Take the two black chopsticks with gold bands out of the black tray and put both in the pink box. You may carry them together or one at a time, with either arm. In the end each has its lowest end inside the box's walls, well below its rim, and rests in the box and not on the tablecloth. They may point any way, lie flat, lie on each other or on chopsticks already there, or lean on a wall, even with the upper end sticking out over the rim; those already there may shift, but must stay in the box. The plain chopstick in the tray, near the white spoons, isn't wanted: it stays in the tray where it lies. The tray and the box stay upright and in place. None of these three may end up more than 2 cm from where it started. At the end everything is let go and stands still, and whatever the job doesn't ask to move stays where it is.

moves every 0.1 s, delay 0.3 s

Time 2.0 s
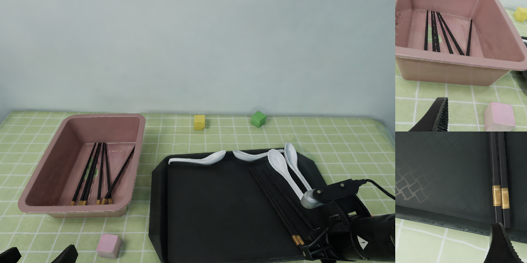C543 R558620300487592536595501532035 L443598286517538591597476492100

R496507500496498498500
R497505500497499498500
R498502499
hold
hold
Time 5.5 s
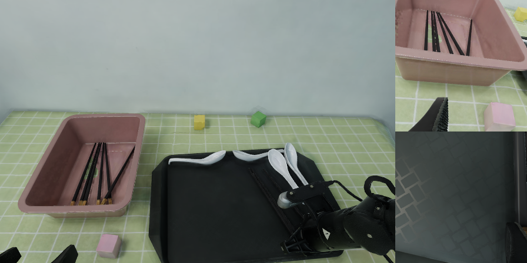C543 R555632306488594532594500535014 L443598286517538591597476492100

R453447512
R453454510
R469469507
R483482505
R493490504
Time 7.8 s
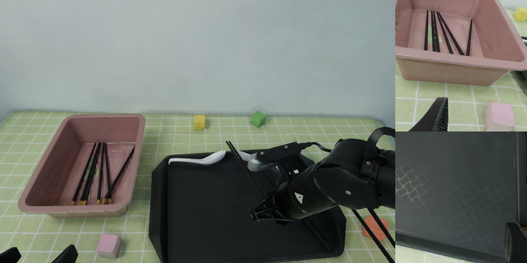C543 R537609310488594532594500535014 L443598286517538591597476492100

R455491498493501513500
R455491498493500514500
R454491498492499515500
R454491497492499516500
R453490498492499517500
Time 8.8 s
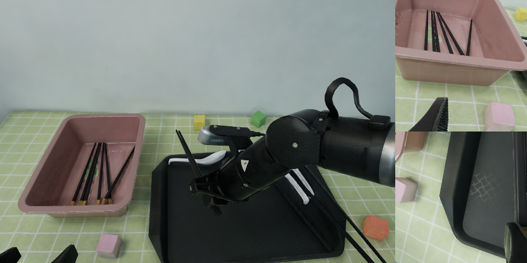C543 R505600311456588518587537532014 L443598286517538591597476492100

R451492502486501515500
R451495500482501512500
R452498498479501510500
R454503496476502506500
R457507495474503504500
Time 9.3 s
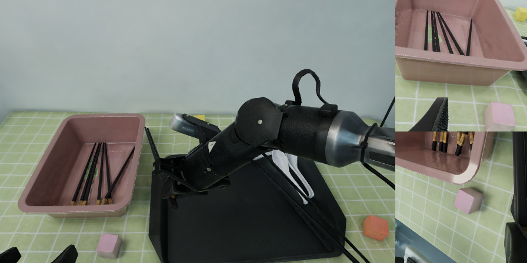C543 R486596312438578507577559523014 L443598286517538591597476492100

R464512495475503501500
R471515495476502499500
R479518495479501497500
R485519495482500496500
R490516495487500497500
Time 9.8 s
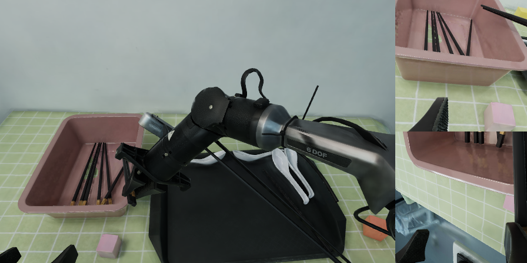C543 R469598313433573488573568502014 L443598286517538591597476492100

R494513495490500498500
R496507496494500500531
R497503496496500501531
R498502497496500501520
R498502497497500501500
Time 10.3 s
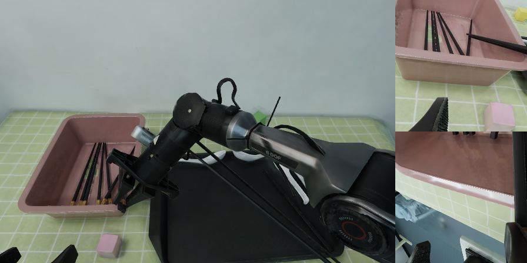C543 R465605313436573475577563489019 L443598286517538591597476492100

R498502497
R498502497
R499502498
R503498500498500500514
R508493502499500500514
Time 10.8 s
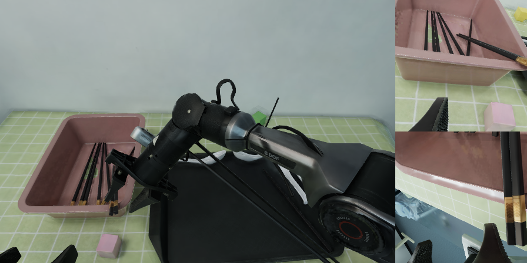C543 R464605312436572474576564488044 L443598286517538591597476492100

R515483505500500500520
R523474510500500500513
R527466513502502501507
R529463514503503501500
R524468512504504502500
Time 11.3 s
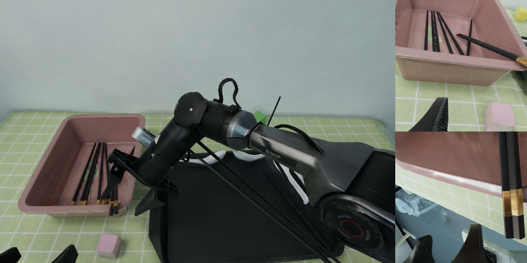C543 R466603312436571472576563487067 L443598286517538591597476492100

R520475508504505501500
R513488505503504500500
R508495503502502500500
R505499504
R504500504
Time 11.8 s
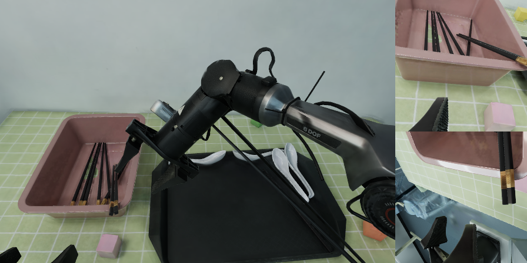C543 R474590316433570476574566486070 L443598286517538591597476492100

R503499504
R503499504
R502499504
R502499503
R501500502
hold
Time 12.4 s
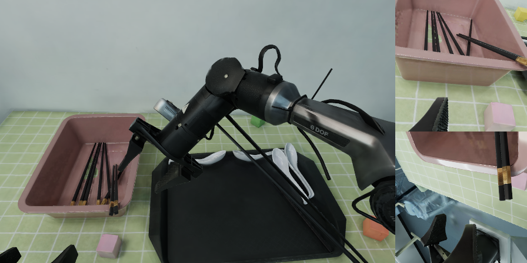C543 R476590316433570476574566485070 L443598286517538591597476492100

hold
hold
hold
hold
hold
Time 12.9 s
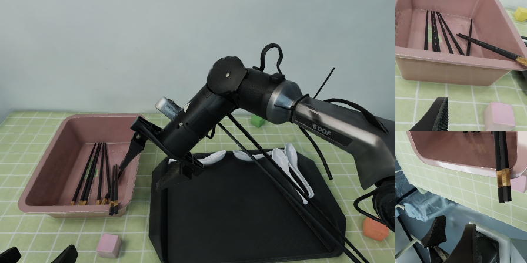C543 R476589317432570478574566486070 L443598286517538591597476492100

hold
hold
hold
hold
hold
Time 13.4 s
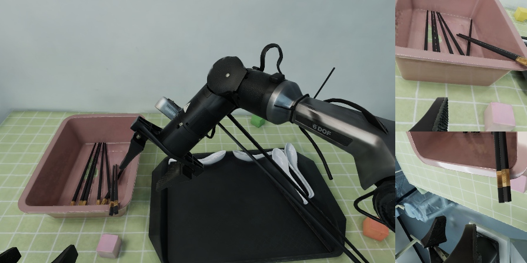C543 R476589317432570478574566486070 L443598286517538591597476492100

hold
hold
hold
hold
hold
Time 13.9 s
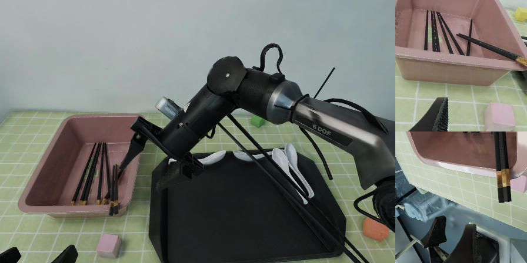C543 R476589317432570478574566486070 L443598286517538591597476492100

done
